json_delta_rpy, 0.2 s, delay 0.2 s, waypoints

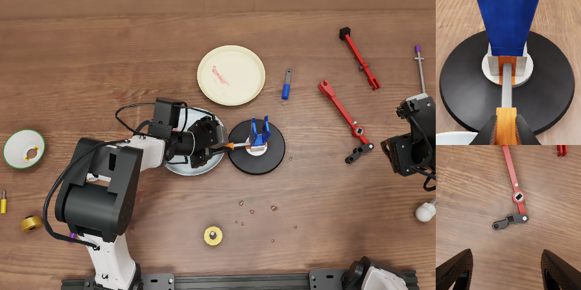R 271 -313 211, 48 10 -87, 27 -96 4, 52. L 330 24 41, 9 -86 -49, -99 -11 0, 14. Camera 36 40 917, 32 1 -95, -2 -100 -1

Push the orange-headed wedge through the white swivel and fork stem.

{"right": {"position": {"x": 0.0, "y": -0.2, "z": 0.2}, "rotation": {"roll": -0.5, "pitch": 0.1, "yaw": -0.1}}, "left": {"position": {"x": 0.7, "y": -1.3, "z": -2.0}, "rotation": {"roll": -0.2, "pitch": 0.0, "yaw": -0.4}, "grip": 0.00}}
